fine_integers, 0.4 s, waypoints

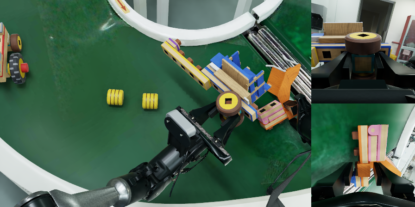R 515 -235 34, 62 38 -69, 48 51 71, 42. L 400 -60 226, 76 -62 18, -65 -74 20, 31. Camera 10 22 1019, 42 9 -90, 20 -98 0
51526,-23472,3405,10361,23158,8953,4186,39977,-5951,22644,16229,-3902,18172,3099

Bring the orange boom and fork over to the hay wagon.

51586,-23403,2928,10095,23253,8711,0,39927,-6024,22662,16238,-3906,18033,36
